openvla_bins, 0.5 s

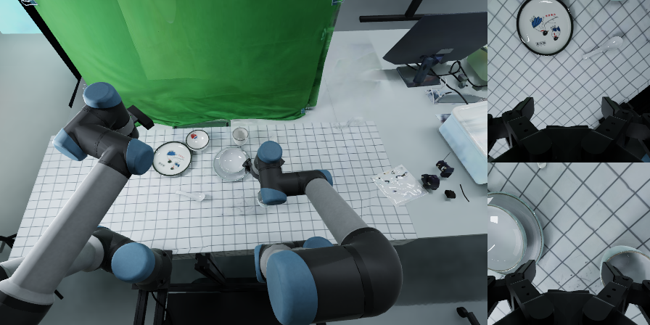R 47 70 1077, -13 36 92, 70 69 -17, 83. L -361 -25 884, -4 49 87, 76 58 -29, 85. Camera 1088, 1 -47 -88

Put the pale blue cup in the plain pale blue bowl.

157 166 112 109 145 118 255 128 128 128 128 128 128 255
